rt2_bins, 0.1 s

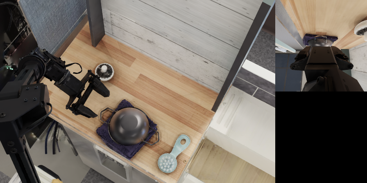R 254 83 57, 7 -79 -61, 100 10 -1, 49. Camera 26 -166 849, 35 22 -91, 53 -85 0

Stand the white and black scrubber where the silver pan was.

0 133 130 134 141 129 127 38
